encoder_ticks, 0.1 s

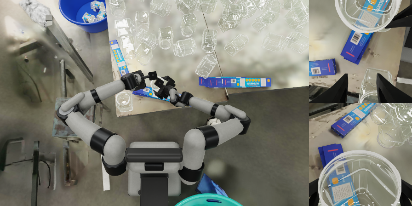R joints -46 54 -73 -117 38 16 9, 442 -25 215, 60 58 -56, 79 -55 28, 88. L joints -60 48 -62 -123 25 66 -36, 425 74 269, 20 -21 -96, -96 -22 -16, 33. Camera -33 -3 1320, 31 0 -95, 0 -100 0
1529,2663,1218,714,2477,2233,2154,88,1362,2599,1345,644,2330,2799,1643,33

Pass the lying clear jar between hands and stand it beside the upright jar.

1599,2685,1236,670,2478,2165,2184,82,1367,2554,1355,662,2339,2833,1663,34
